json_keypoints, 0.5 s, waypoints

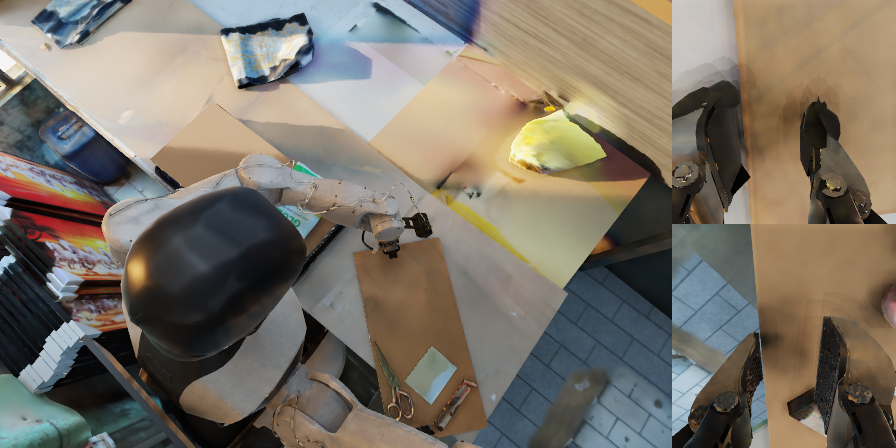R 91 -514 15, 4 17 -99, 58 80 16, 29. L 424 -123 16, 4 -23 -97, -57 -81 17, 29. Camera 125 -174 1198, 20 19 -96, 68 -73 0
{"right": {"points": [86.3, -534.1, 133.0, 76.8, -533.7, 10.9, 105.5, -494.6, 18.6]}, "left": {"points": [419.5, -95.0, 132.3, 410.0, -142.4, 19.8, 437.6, -103.1, 11.5]}}

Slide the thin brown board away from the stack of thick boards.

{"right": {"points": [81.4, -542.3, 135.0, 74.8, -538.4, 13.1, 101.3, -502.1, 21.4]}, "left": {"points": [421.0, -89.7, 135.1, 410.6, -137.0, 23.0, 437.2, -101.0, 14.6]}}
